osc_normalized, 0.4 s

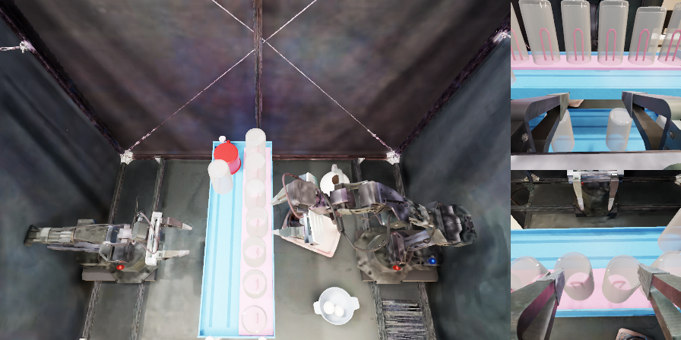R -2 -43 532, -2 82 -58, 100 3 1, 63. L -3 213 297, -2 -99 -14, -100 2 1, 62. Camera -208 -7 1213, 43 2 -90, 1 -100 -1

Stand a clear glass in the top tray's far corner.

[0.000, 0.000, 0.000, 0.000, 0.000, 0.000, -1.00, -0.542, -0.090, -0.419, -0.041, 0.004, -0.467, -1.00]
